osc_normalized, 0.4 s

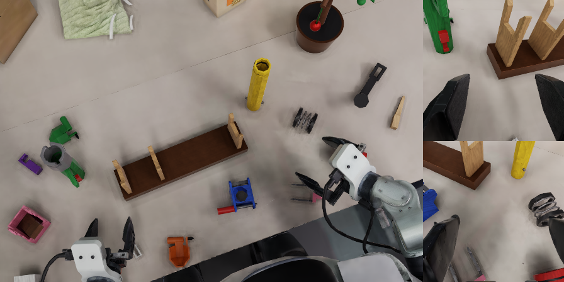R 218 -191 86, 75 45 -48, 54 -84 6, 79. L 229 197 77, 86 -34 -37, -29 -94 18, 57. Camera 66 65 940, 28 -10 -96, -33 -94 0

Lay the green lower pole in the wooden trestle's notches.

[0.000, 0.000, 0.000, 0.000, 0.000, 0.000, -1.00, 0.213, 0.107, -0.037, 0.083, -0.253, 0.366, -0.42]
